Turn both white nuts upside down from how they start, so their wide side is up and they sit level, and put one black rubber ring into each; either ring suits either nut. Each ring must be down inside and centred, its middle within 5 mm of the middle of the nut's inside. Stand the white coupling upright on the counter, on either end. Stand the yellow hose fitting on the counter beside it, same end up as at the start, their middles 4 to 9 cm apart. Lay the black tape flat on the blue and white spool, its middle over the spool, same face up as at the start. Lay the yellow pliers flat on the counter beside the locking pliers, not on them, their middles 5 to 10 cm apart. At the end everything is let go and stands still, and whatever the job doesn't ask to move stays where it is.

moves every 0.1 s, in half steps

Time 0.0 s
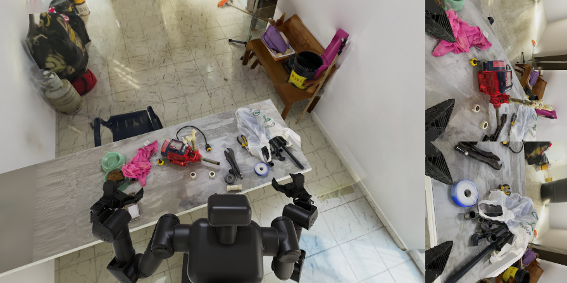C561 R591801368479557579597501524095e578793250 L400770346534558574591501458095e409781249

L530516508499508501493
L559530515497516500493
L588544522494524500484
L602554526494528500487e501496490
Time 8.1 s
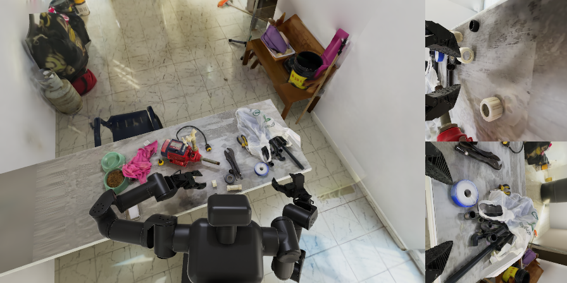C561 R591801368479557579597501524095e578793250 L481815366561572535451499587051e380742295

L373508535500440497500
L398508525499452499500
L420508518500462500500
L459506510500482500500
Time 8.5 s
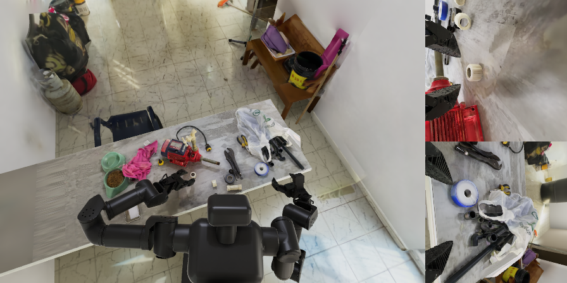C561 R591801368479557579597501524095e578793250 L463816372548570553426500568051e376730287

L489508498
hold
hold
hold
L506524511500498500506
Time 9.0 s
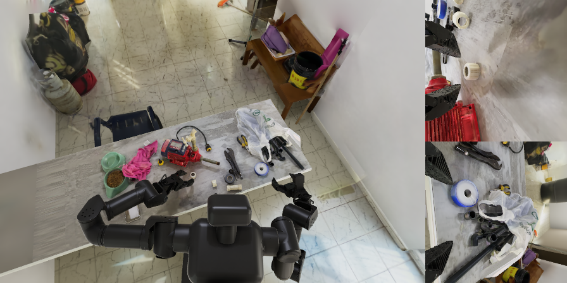C561 R591801368479557579597501524095e578793250 L462817372548571553426500567051e376730287

L514546520500498500506
L518550519499500499505
L517544517
L508526509500500500470
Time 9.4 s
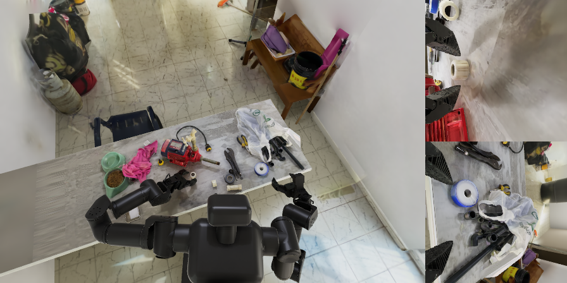C561 R591801368479557579597501524095e578793250 L465826376548570553426500567053e378740290

L504508501500500500470
L500500500500500500476
L500500500500500500488
L500500500500500500488
L500500500500500500488
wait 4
L501480499488490495490
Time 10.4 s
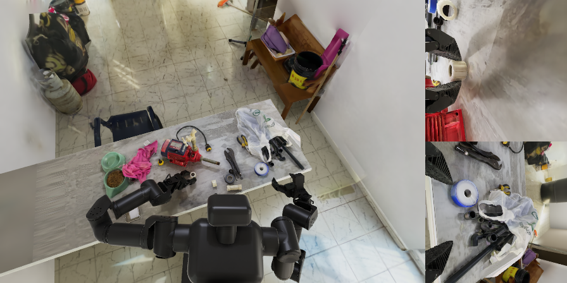C561 R591801368479557579597501524095e578793250 L465826375547571552425503566038e379741290

L501458496478478491490
L501462499471468488490
L501480499464460484490
L503492497458456481490
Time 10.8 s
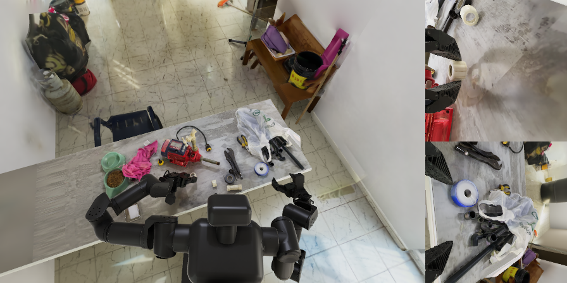C561 R591801368479557579597501524095e578793250 L466822372543579543412526540038e379742292

L503492500455454479490
L501494499452450479490
L500496497449446479490
L504496496446444476490
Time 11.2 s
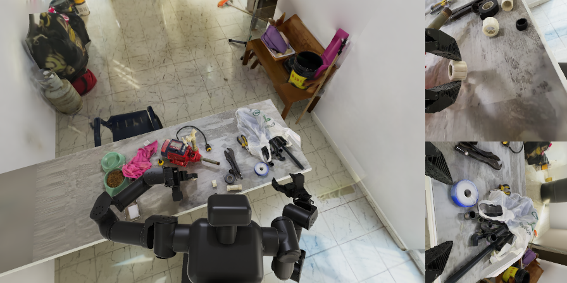C561 R591801368479557579597501524095e578793250 L467821370543586527412547491038e381746295

L502498494443442477490
L501500490442440475490
L502500489442440475490
L502504486440442477490
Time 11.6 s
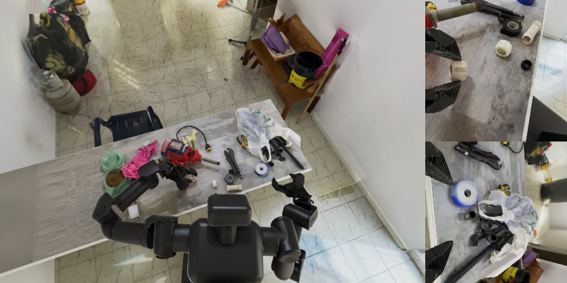C561 R591801368479557579597501524095e578793250 L468820367551585509438544435038e383750295

L505502486442442475490
L503502487442442475490
L502502486442444475490
L502504489448448478490
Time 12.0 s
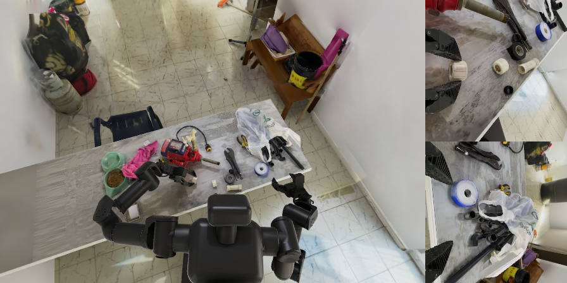C561 R591801368479557579597501524095e578793250 L469820364566575499480516403038e383752293

L501506490454454483490
L500520494474474490490
L499532499493490496490
L501524499497498497515
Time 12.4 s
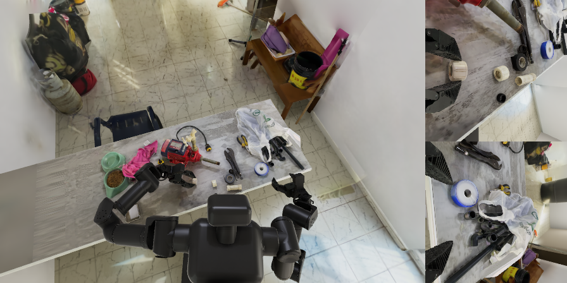C561 R591801368479557579597501524095e578793250 L469824363571571498497500400038e383754292

L501510499497500500515
L500500500500500500513
L500498503501500501506
hold
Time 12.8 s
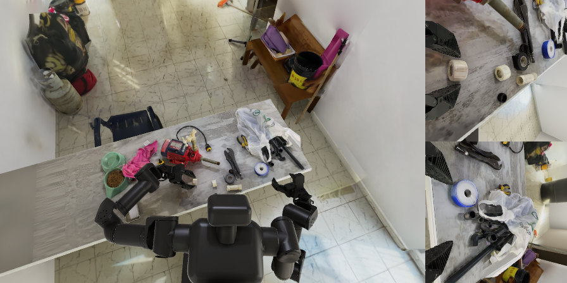C561 R591801368479557579597501524095e578793250 L469825363571571497497500400051e384754292

hold
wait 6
L483474501
L465446504
L428454527500492500500
